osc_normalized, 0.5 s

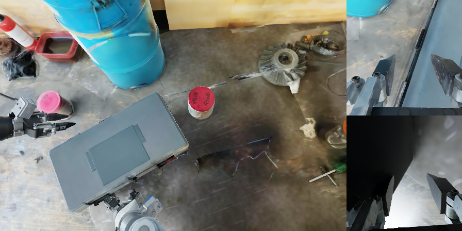R 206 102 70, 19 65 -73, -74 -40 -54, 44. L 457 185 249, 34 -54 -77, -60 -76 27, 45. Camera 293 -206 837, 29 10 -95, 2 -99 -10

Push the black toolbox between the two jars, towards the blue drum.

[0.100, 0.112, 0.036, 0.051, 0.025, -0.096, 0.09, -0.104, 0.303, -0.020, -0.015, -0.045, 0.141, 0.09]
